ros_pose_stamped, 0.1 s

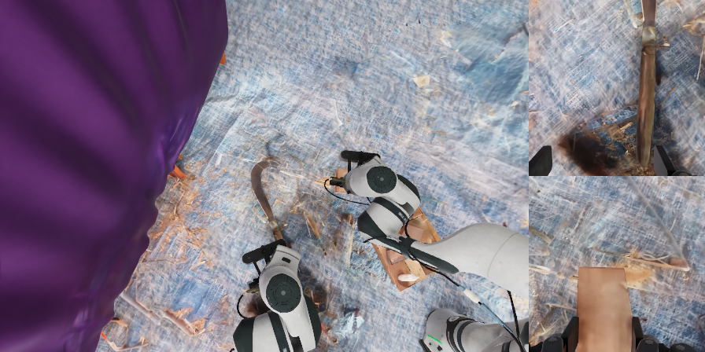R 619 -140 190, 20 -10 -97, -52 -85 -2, 49. L 456 228 268, 8 0 -100, -6 -100 0, 89. Camera 495 240 1258, 24 -12 -96, -43 -90 0
right_pose: {position: {x: 0.6187, y: -0.1397, z: 0.1897}, orientation: {x: 0.956, y: -0.271, z: 0.113, w: 0.021}}
right_gripper: {position: 0.0490}
left_pose: {position: {x: 0.4561, y: 0.2283, z: 0.2684}, orientation: {x: -0.999, y: 0.031, z: -0.042, w: 0.001}}
left_gripper: {position: 0.0892}

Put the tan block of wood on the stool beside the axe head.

right_pose: {position: {x: 0.5595, y: -0.1563, z: 0.2012}, orientation: {x: 0.933, y: -0.343, z: 0.097, w: 0.035}}
right_gripper: {position: 0.0083}
left_pose: {position: {x: 0.4562, y: 0.2282, z: 0.2684}, orientation: {x: -0.999, y: 0.031, z: -0.043, w: 0.001}}
left_gripper: {position: 0.0887}
